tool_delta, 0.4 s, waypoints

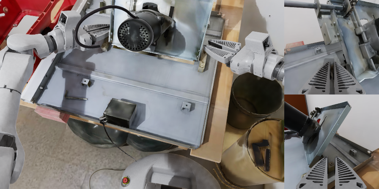R 182 637 492, -64 36 68, 73 1 69, 21. L -186 646 608, 65 45 61, 68 0 -73, 10. Camera 827, -8 90 44, 100 9 0

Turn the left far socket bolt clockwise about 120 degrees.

R500500500500500500501 L498499500496500503495
